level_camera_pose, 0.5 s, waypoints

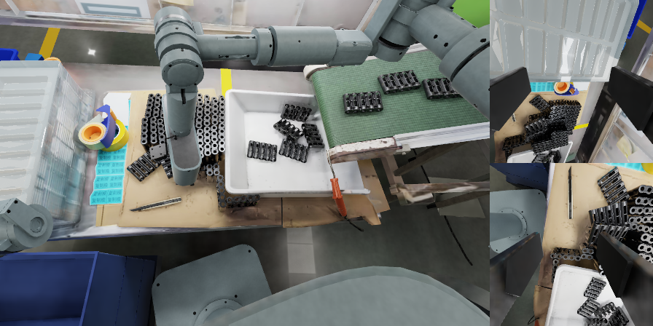R -88 526 222, -13 99 -1, -27 -3 96, 61. L -549 402 269, -11 92 38, -31 -40 86, 88. Base. Head -21 67. Camera 792, 12 90 42, 99 -13 0
R478631306487599499473497596061 L363600317489592538469460586088 B500500500 E500500

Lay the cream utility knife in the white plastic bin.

R460661301487599499473497596061 L363601317489592538469461586088
